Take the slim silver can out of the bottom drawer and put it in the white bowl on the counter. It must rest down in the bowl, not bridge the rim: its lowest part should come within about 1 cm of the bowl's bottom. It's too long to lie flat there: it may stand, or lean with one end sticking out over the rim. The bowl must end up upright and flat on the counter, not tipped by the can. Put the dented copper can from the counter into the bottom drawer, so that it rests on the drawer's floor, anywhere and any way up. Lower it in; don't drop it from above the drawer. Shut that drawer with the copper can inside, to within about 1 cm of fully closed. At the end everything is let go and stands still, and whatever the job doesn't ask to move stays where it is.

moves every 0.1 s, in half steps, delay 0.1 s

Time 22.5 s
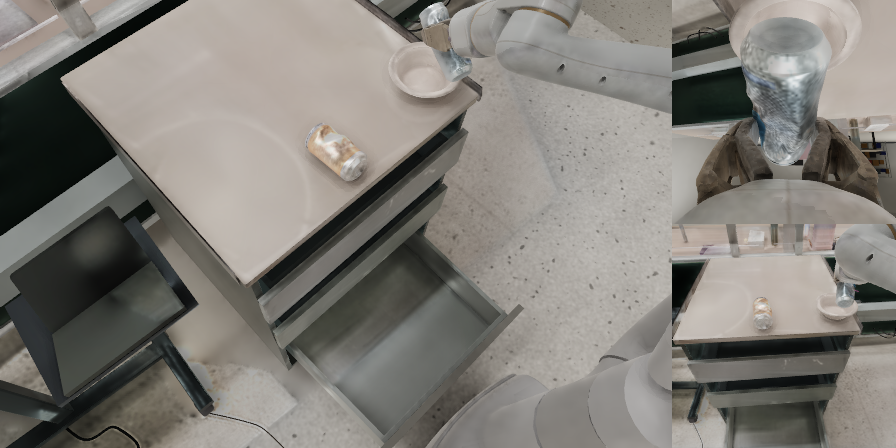C563 R548676436470566568591498542047e638630325

R481504534506500504490
R482508530
R486506525502502502490
R491504517
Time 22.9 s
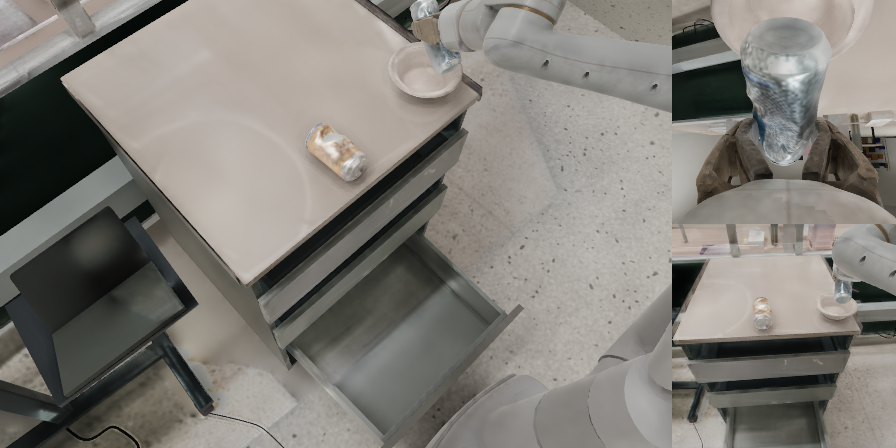C563 R544677443469564571591498542047e634631329

R491504513502500500490
R493502515
R493504513502500502490
R495504512
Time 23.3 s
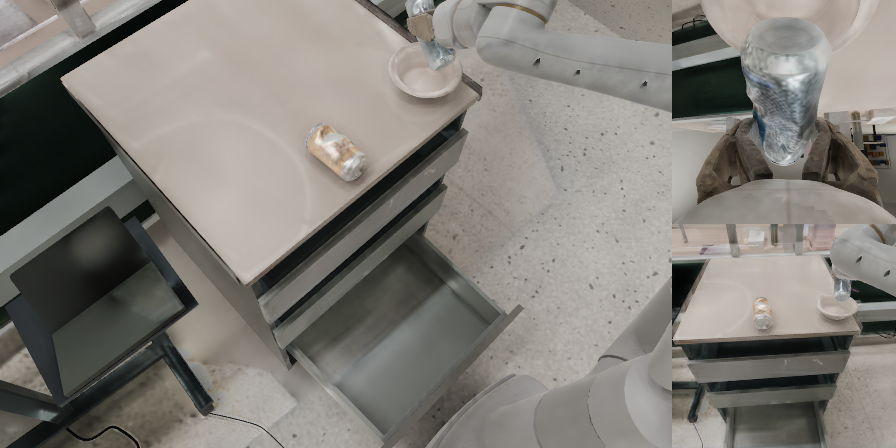C563 R542678445468562572591498542047e632631331

R495504510
R495502510502500500490
R495502510
R497504508
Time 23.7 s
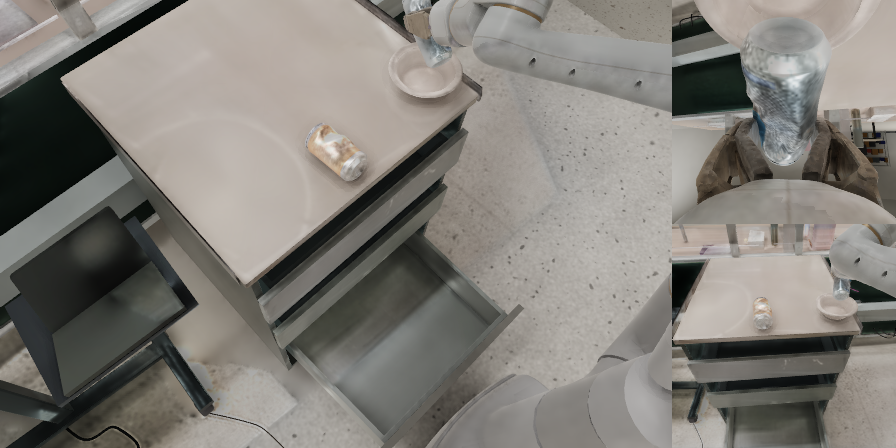C563 R541678447468561572591498542047e631632332

R498502506
hold
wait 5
R500520500
R500540500502500502490
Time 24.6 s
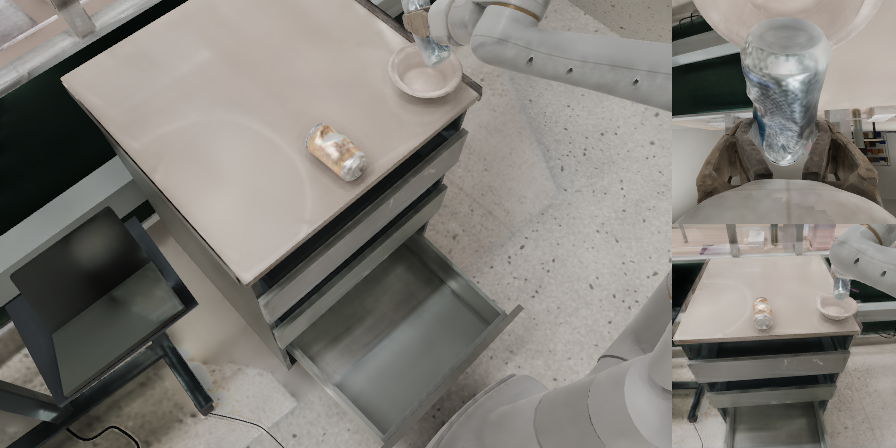C563 R540679448468561572591498542047e630632333

R500550498
R502544498
R502536498
R502530498
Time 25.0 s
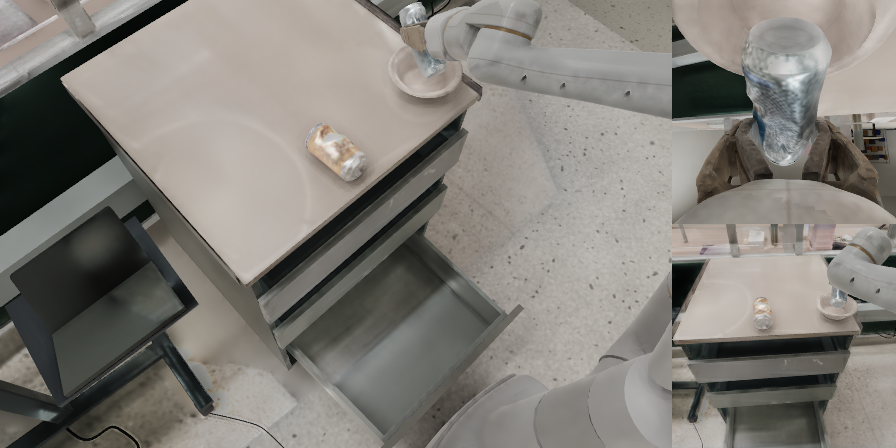C563 R540687448467560573591499542047e630632333

R500520498
R500516498
R502514500
R502514500
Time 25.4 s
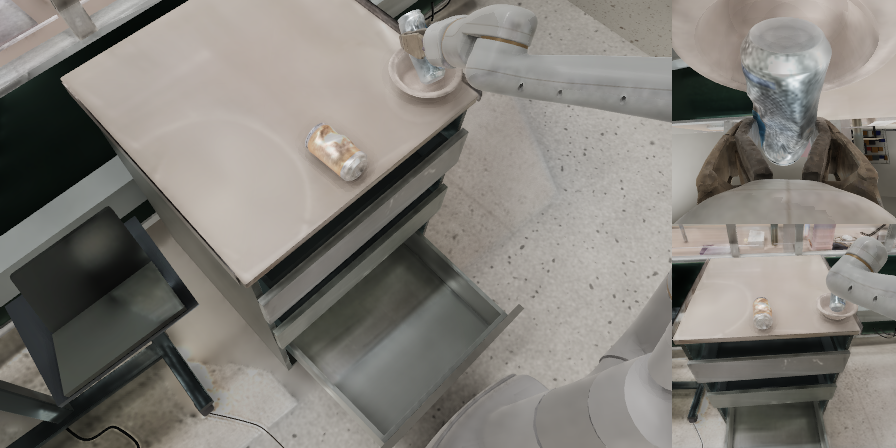C563 R540691448468560573591499542047e630633334

R500514498
R500514498
R500512498
R502512500
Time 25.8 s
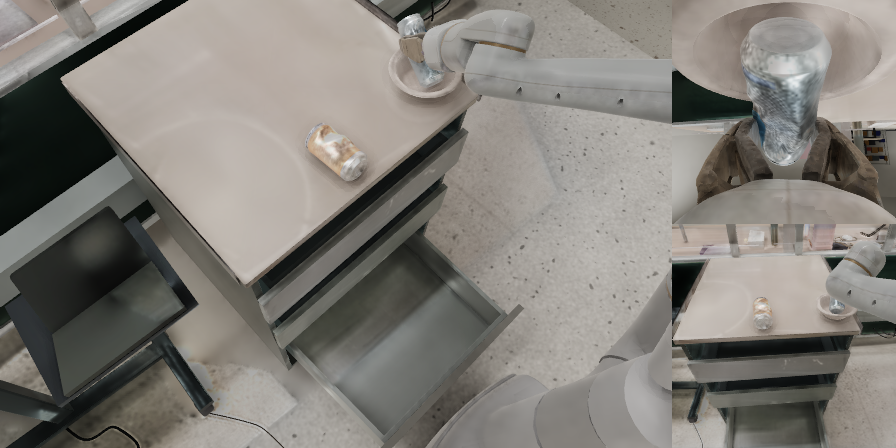C563 R540693448468560573591499542047e630633334

R500508498500500500539
R502504498500500500539
R500502498500500500532
R502502500500500500512
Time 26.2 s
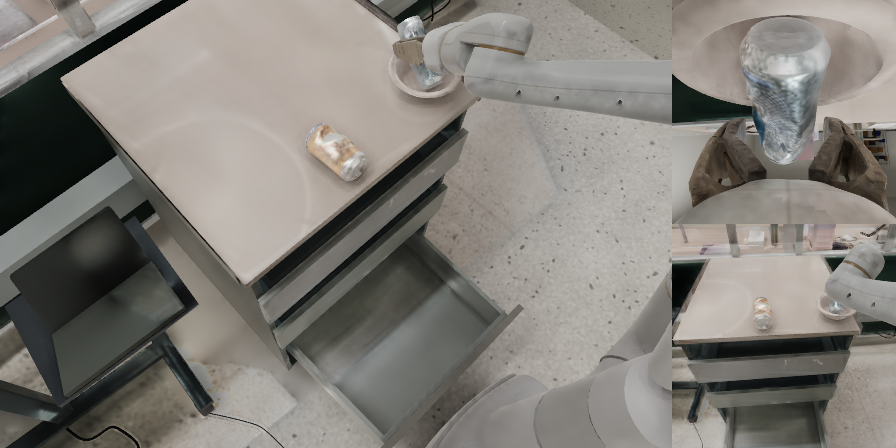C563 R540694448468560573591498542073e629633334

R500502498
hold
hold
hold
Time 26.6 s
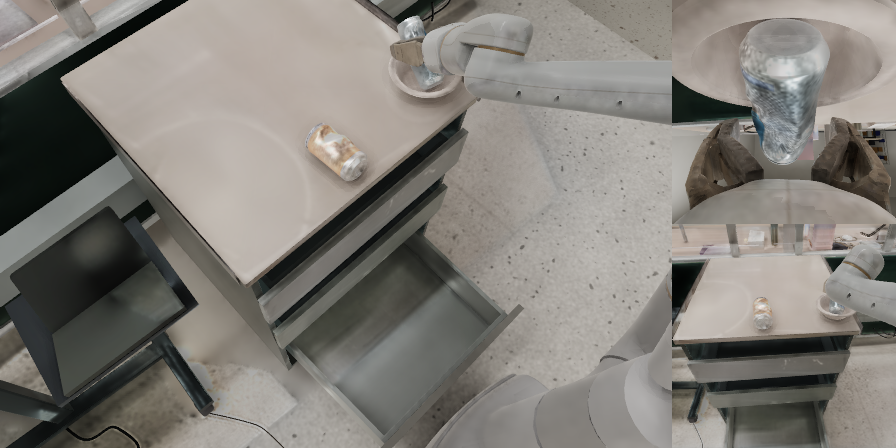C563 R540694448467560573591498542085e630633334

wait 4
R502478498
R504456496
R497426482
R490412471
R472430456494494496506
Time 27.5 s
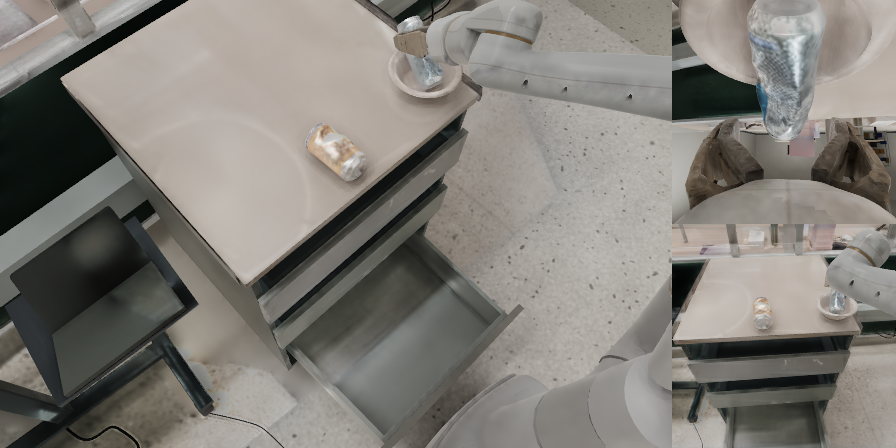C563 R541685446469561573591498541085e631632332

R462460447485490491506
R454482446485488491505
R452492446487488493500
R453498444487490491500
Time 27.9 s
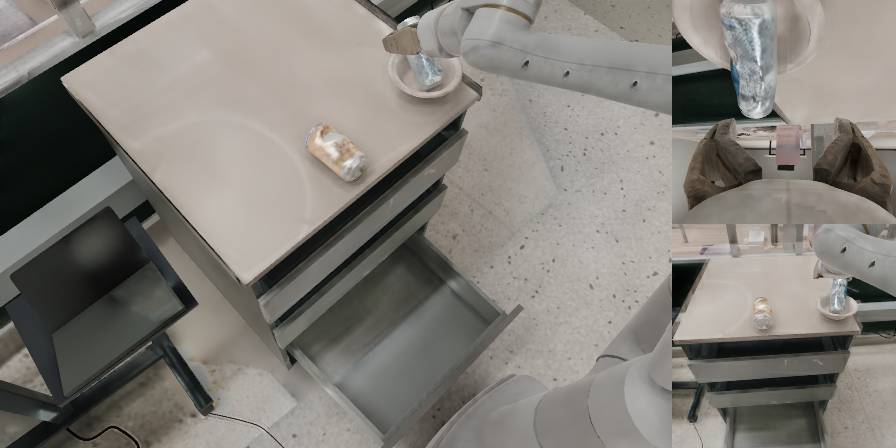C563 R534678435469569565588496547091e629631332

R453500444487490491500
R449500444487490493505
R452502446485490491505
R451504444485488491505
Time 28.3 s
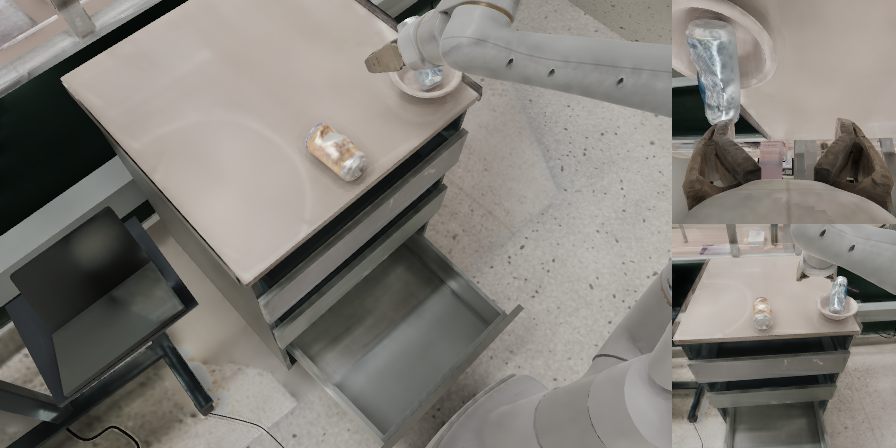C563 R527678425470576557585495552094e626631333

R451506444487490493500
R452506446487490491500
R451508444485490491500
R451510444485490491500
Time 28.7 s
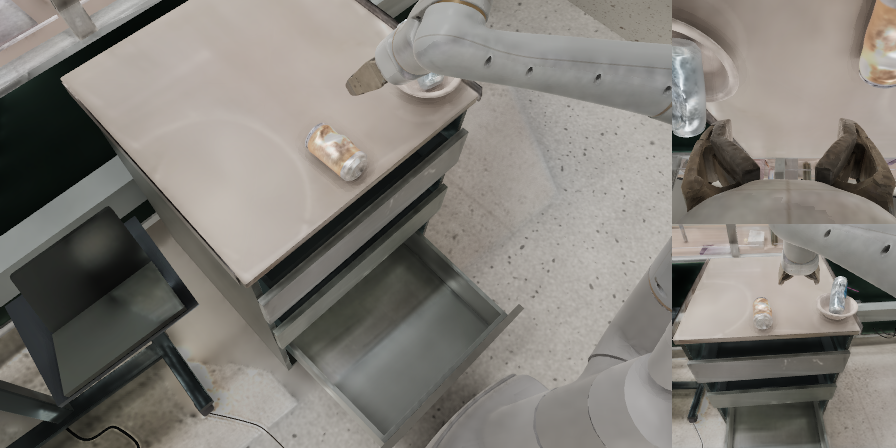C563 R517679412472585546581495559098e618632336

R452512446487490491500
R452516446487488491506
R456518447487490491506
R469512466492494495500
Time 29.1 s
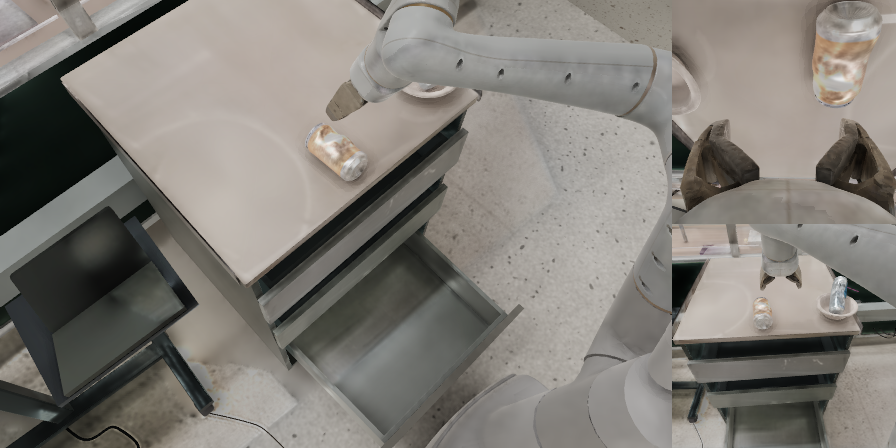C563 R510682403475590537577495564101e612633339

R474510472492494497500
R478512472492494495500
R476514472492494495500
R480512478494494496500
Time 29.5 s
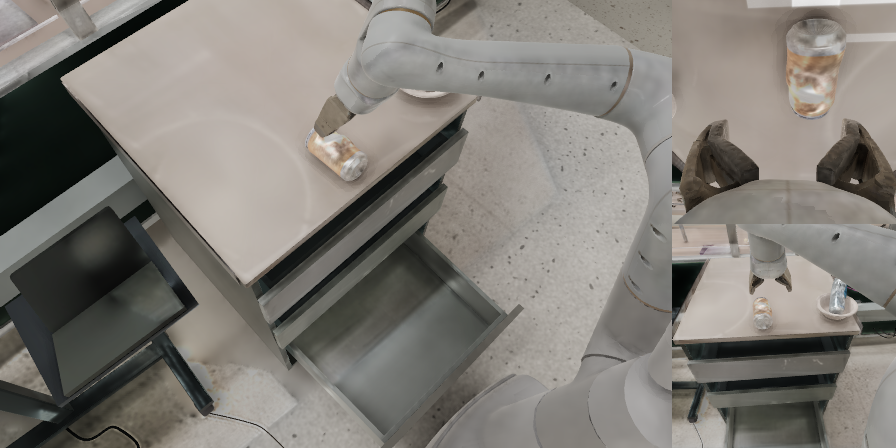C563 R504684396478593529574496568103e606635340

R487506487e485494493
R489506487496498498500e487494493
R489502487
R491502489498498498500
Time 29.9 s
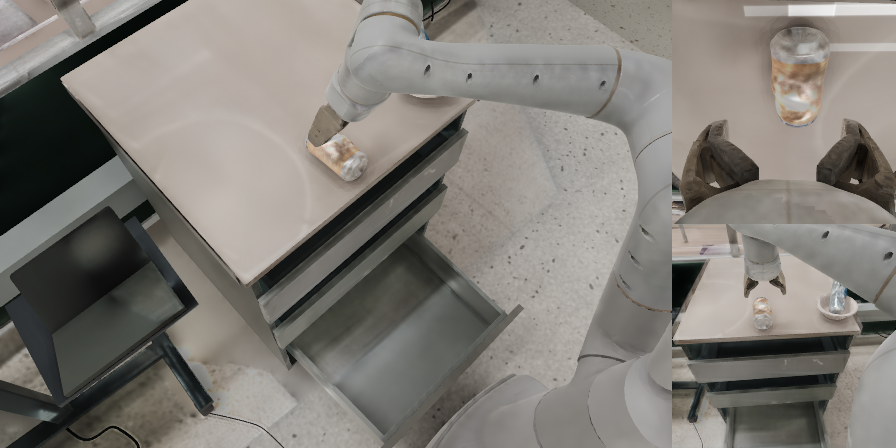C563 R502686393479594526572497569103e603634340

R493504491
R491504491496498498500
R491506491
R491506493498498498500
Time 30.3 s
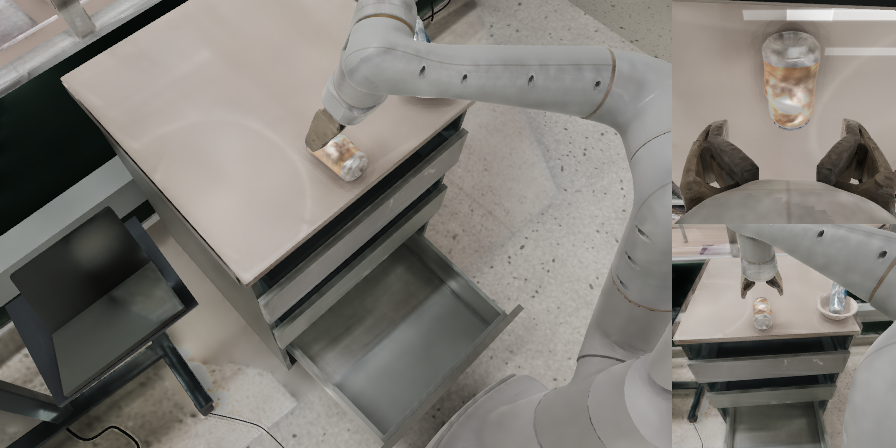C563 R501687391480595524572497570103e601635340

R494504494
R496502496
hold
hold
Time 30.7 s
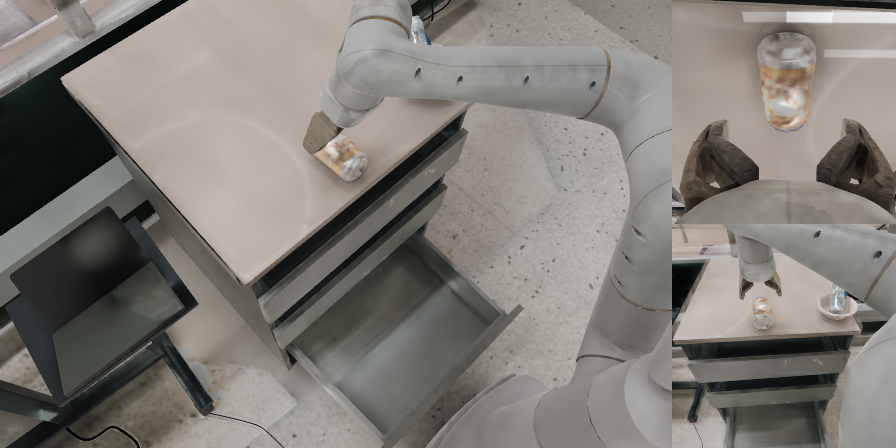C563 R500687390481595524571497570103e600635341

hold
R498522500
R498544500
R502552500
R502544502
R502536502
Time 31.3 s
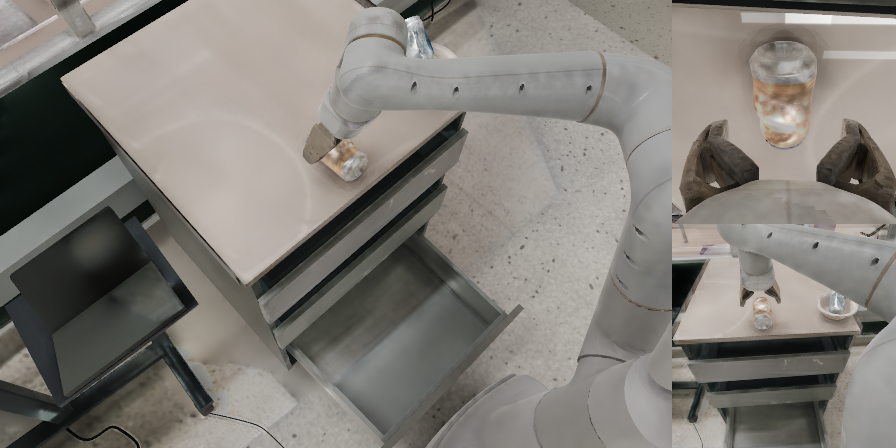C563 R500695390481595523571497571103e601635341

R502530500
R502518502
R500514502
R500516502
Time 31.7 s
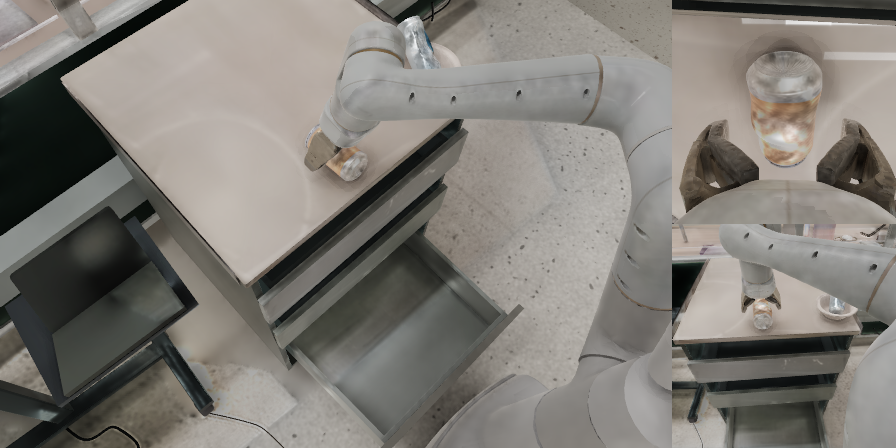C563 R500700390481595523571497570103e601635341

R500516500
R500512502
R500512500
R500512500
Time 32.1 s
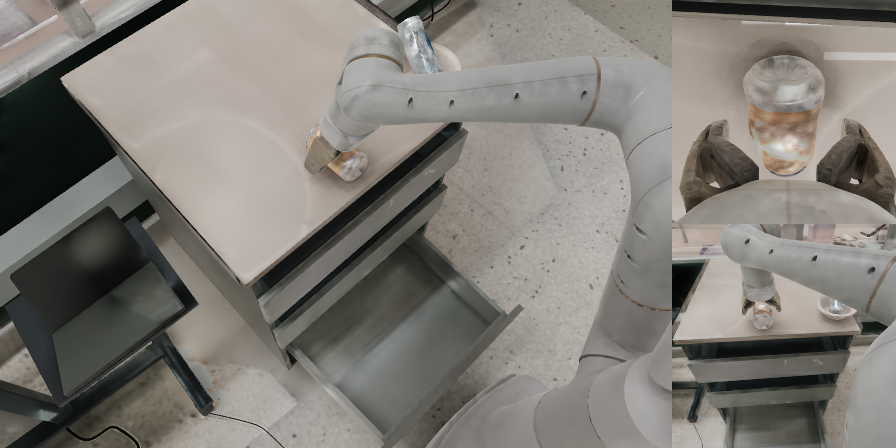C563 R500703390481595523571497570103e601636342

R500512502
R500508502
R500504502500500500460
R500502500500500500460
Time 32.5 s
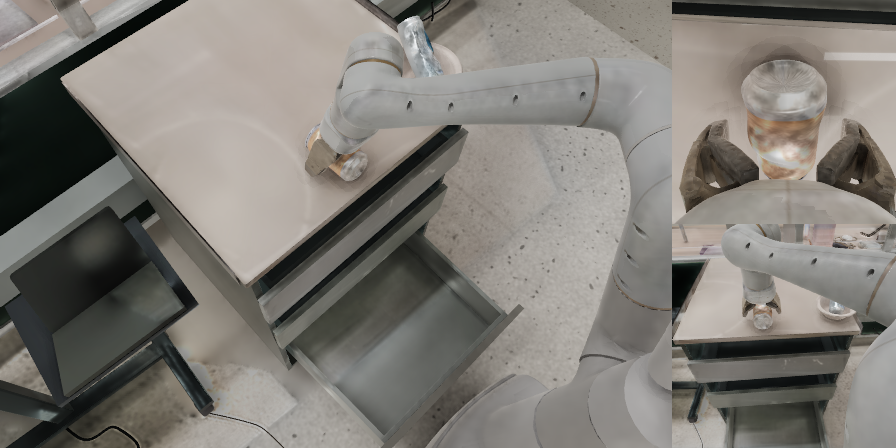C563 R500704390481595523571497570103e601636342

R500502500500500500460
R500500500500500502460
R500500500500500502460
R502502500500500500460
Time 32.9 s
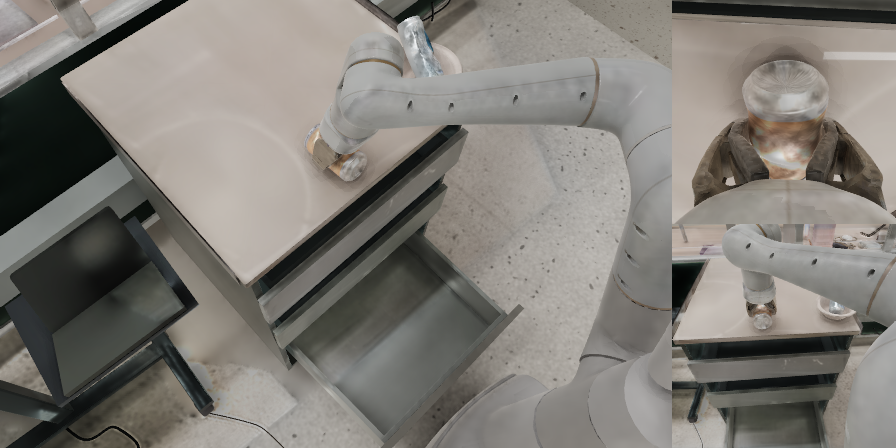C563 R500704390480595523571498570062e602636342

R502502500500500500460
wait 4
R504478496
R507456491
R516432479
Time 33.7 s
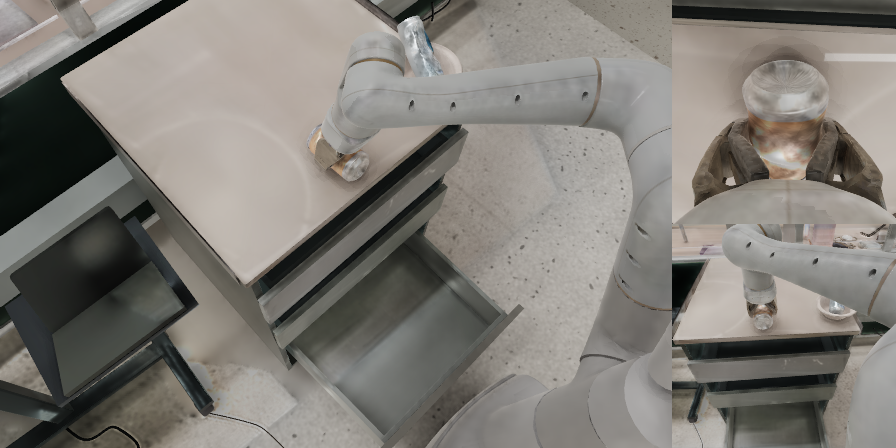C563 R501704390481596523571497570062e602636342

R530422470
R539438461
R543460454
R550480454
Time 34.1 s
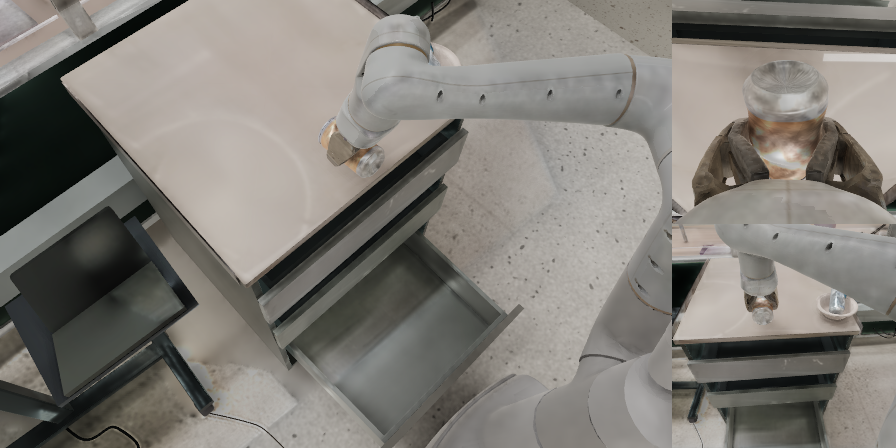C563 R508692383481595523571497570062e610632337

R553486456
R553492456
R553494456500502502490
R553498456
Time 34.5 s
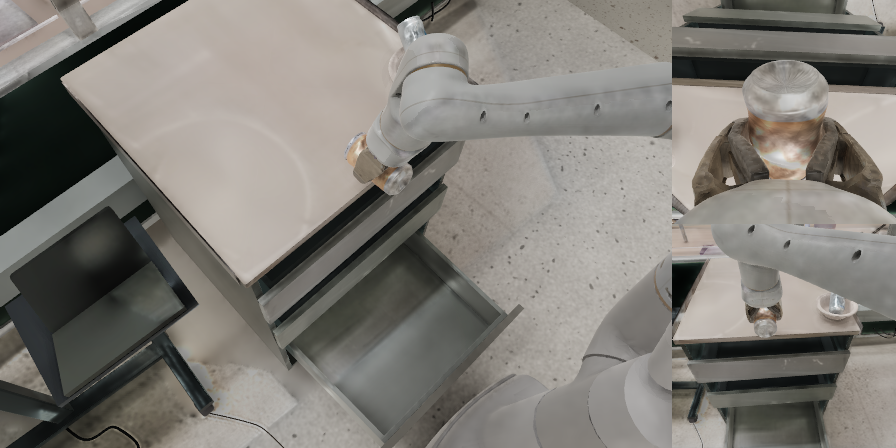C563 R519691373481596523571497570062e622630330

R553502458
R553510460
R553516462
R551524464498500500490
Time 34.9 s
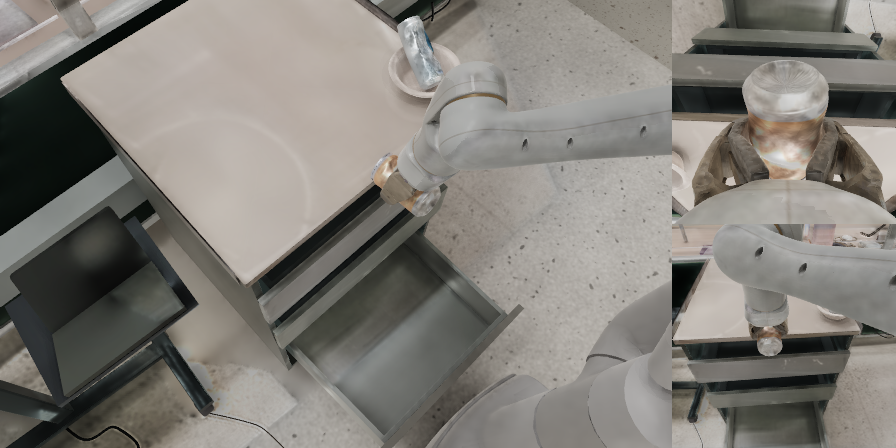C563 R530694365481596523571497570062e633628323

R550528468
R544536472
R542540477
R539548481
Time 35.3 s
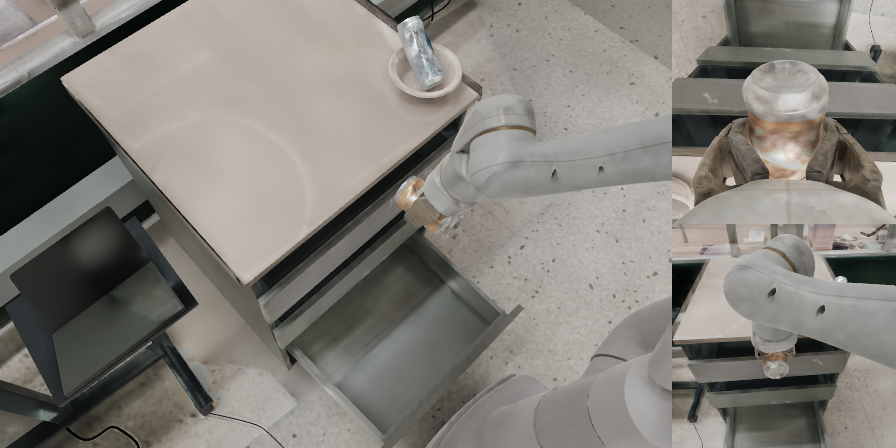C563 R540703358482596522571498570062e642628316

R535552485500502502490
R529556490
R525556492
R520560496
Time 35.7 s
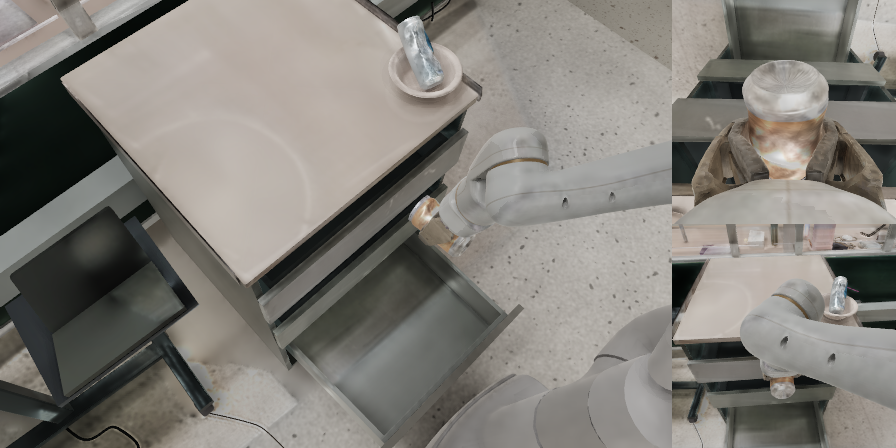C563 R547715356481596522572498569062e646628311

R518562499500502500490
R516564503
R514564503
R514566503
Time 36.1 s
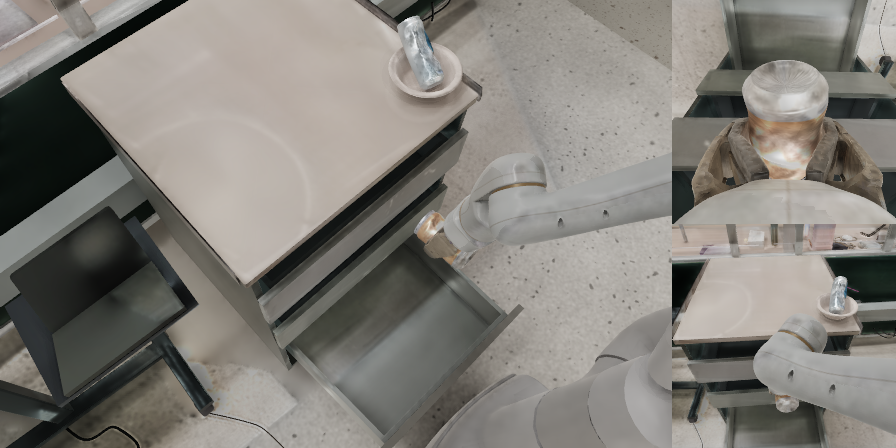C563 R551728356482596522573498569062e645628311

R512566503
R512566503
R514566503498500498490
R514568503
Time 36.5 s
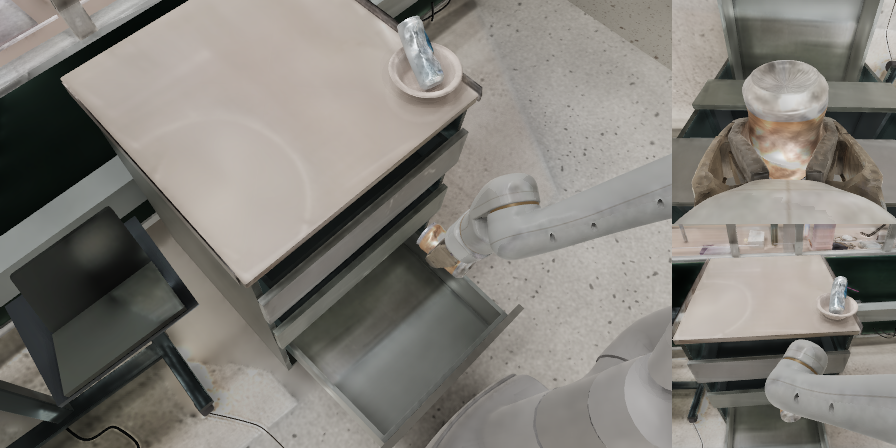C563 R553741357481596522573498569062e643628313

R512568503
R512568501
R512568501
R512568499
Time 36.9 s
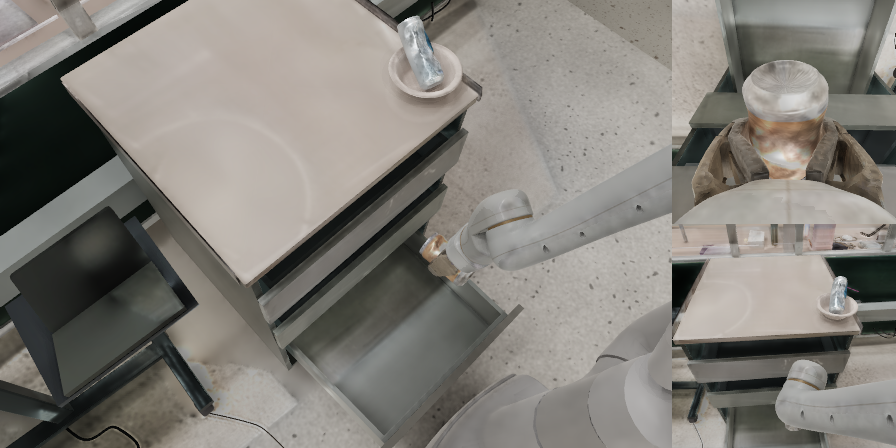C563 R557757358482596522573498568062e636628320

R512568499498500500490
R512568499
R512570497
R510570495
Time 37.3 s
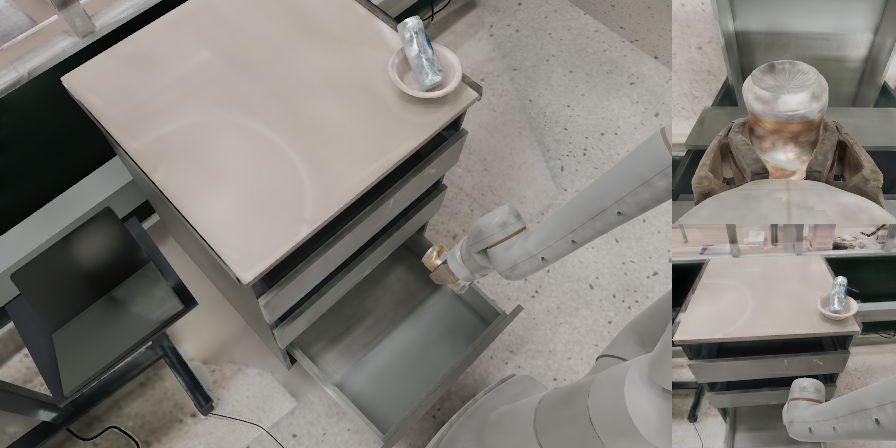C563 R560771359482596522574498568062e628630327

R510570495
R512572495498500498490
R512572495
R512572495
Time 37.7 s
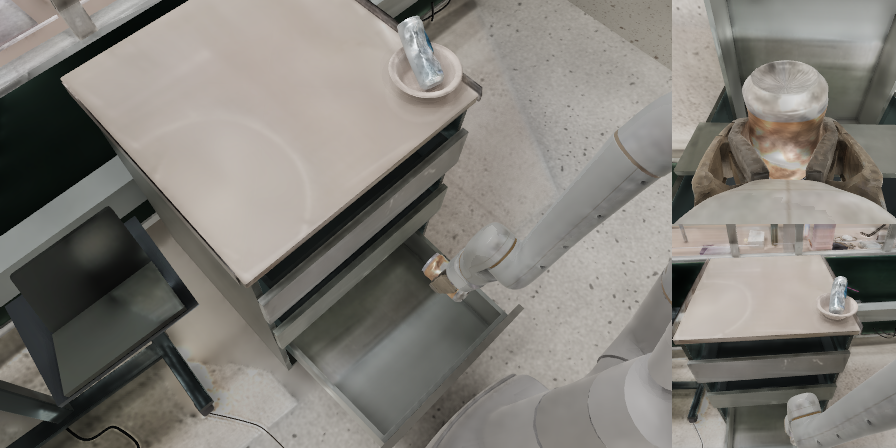C563 R563785358482596522573498568062e618636338

R512572495
R509572493
R509572491
R509574491
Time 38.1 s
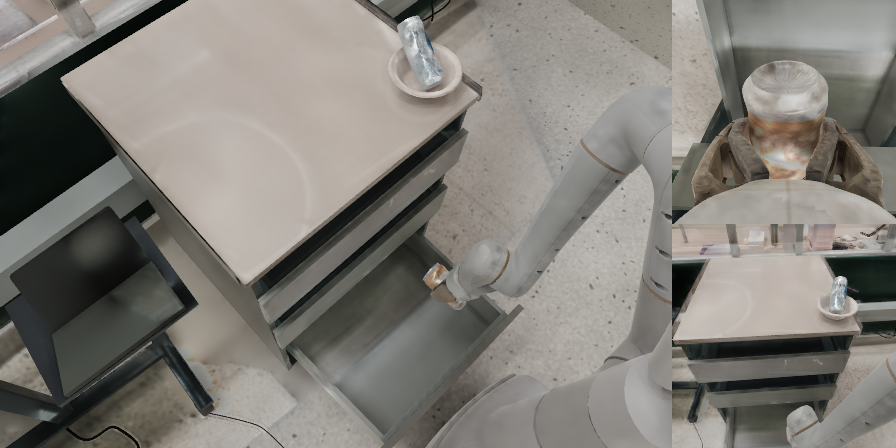C563 R565800358482596522573498568062e613647352

R509574491
R507572491
R507572491498502502490
R507574489
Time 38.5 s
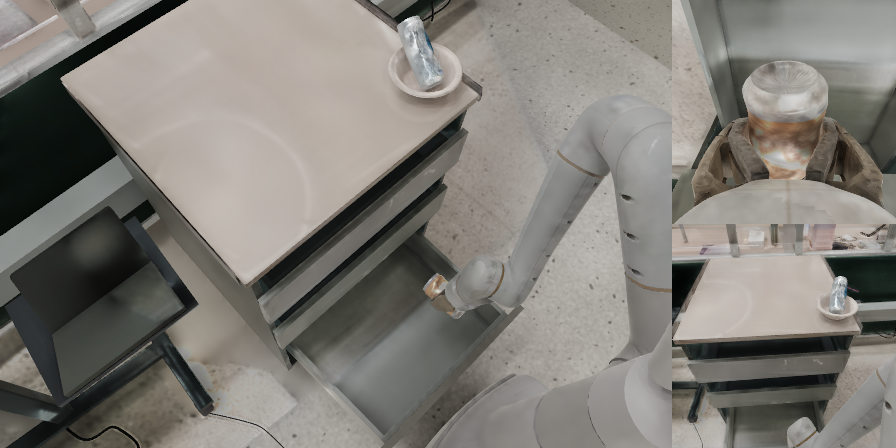C563 R567814357482596522573498568062e609662365

R509574489
R505572490
R507574491
R507574489500502500490
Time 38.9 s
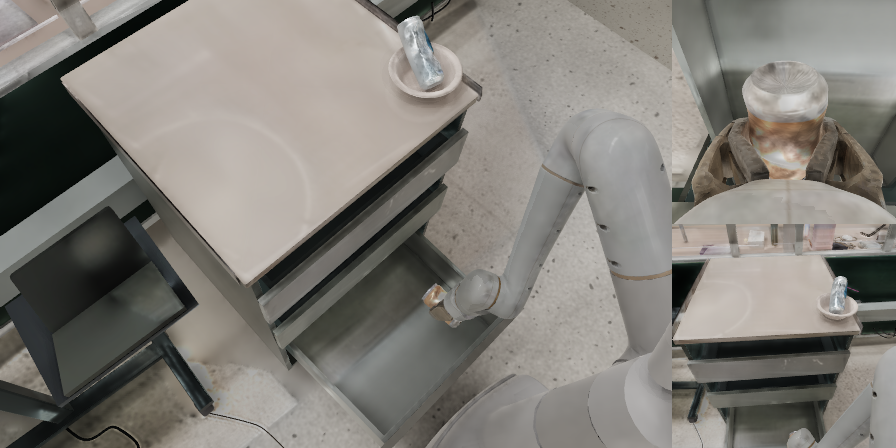C563 R568828356481596522573499568062e608679376

R509574489
R507574491
R507574493
R506574494
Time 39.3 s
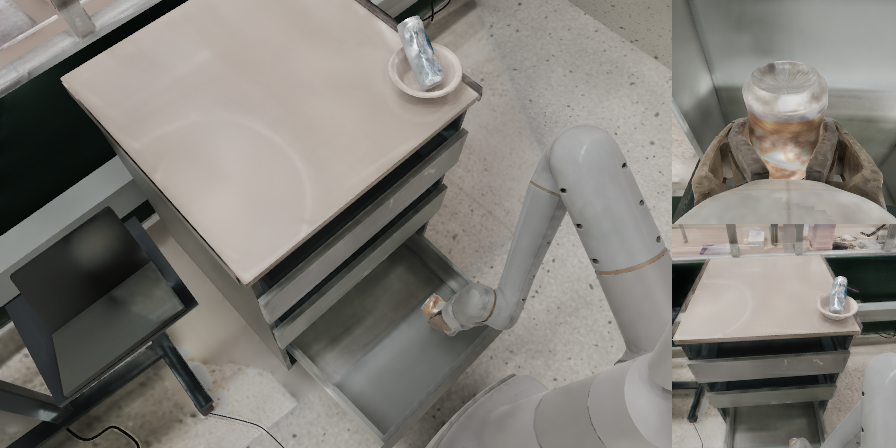C563 R569841354481595523573499568062e607695382

R507574493500502500490
R506574496
R508576495e489580513
R504574498e487578509
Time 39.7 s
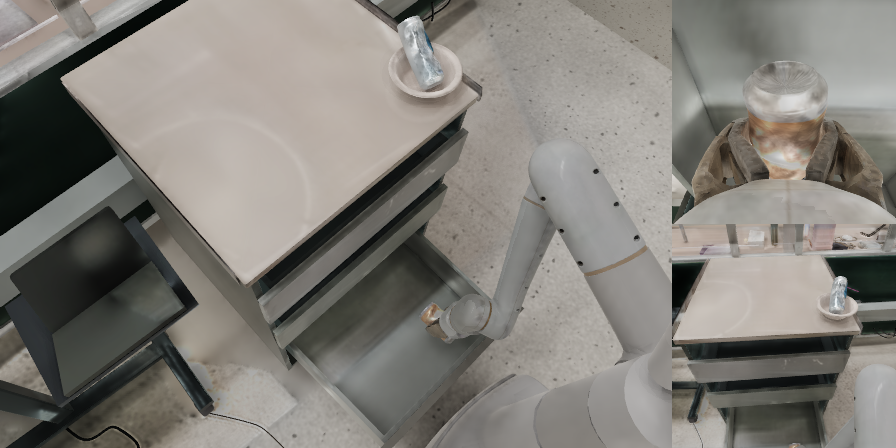C563 R570858353480595523574499568062e606714387

R502570498
R502546500
R502538500
R498538504
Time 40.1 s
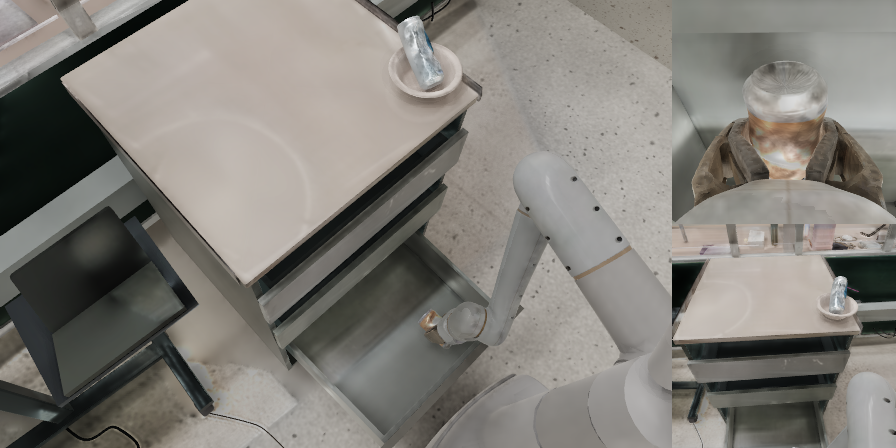C563 R571869353481595523574499567062e605726388

R500538500
R500530500
R500520502
R498516502
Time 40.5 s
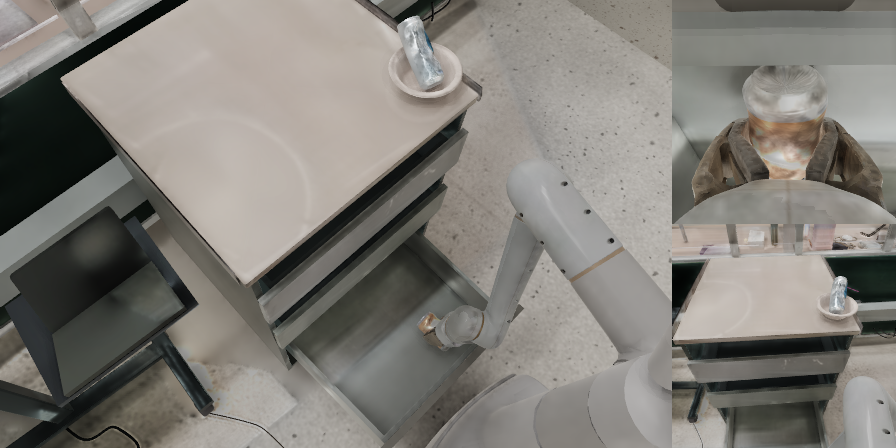C563 R571875353481595523574499567062e604732388

R498516504
R498516502
R498514504
R498512504
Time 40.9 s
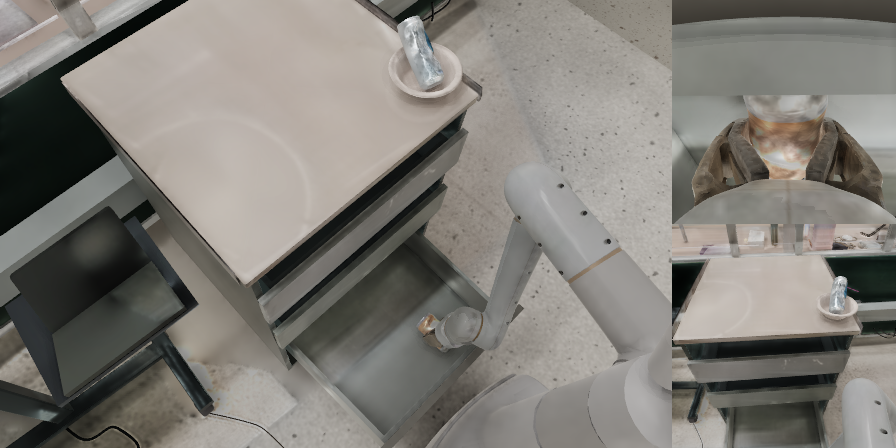C563 R571878352481595523574499567062e604735388

R498512504
R498512502
R498510502
R498506504502500500539
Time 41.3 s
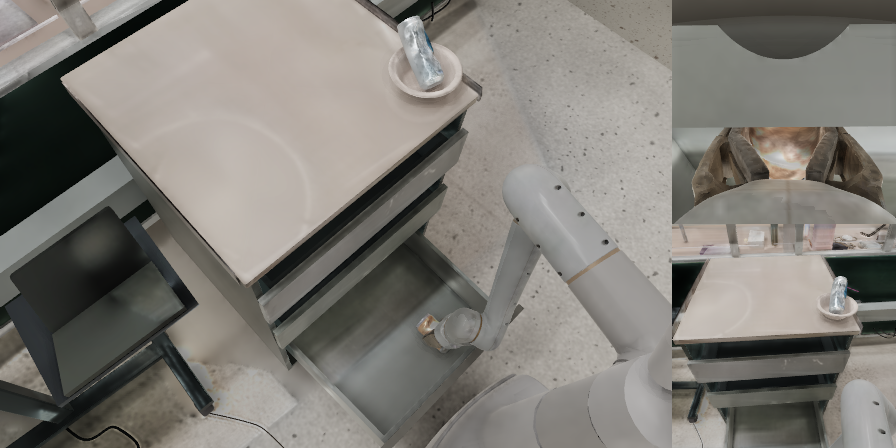C563 R571880352481595523574499567062e604737388

R496504504502500500539
R496502502500500500531
R496500504500500500512
R496500504
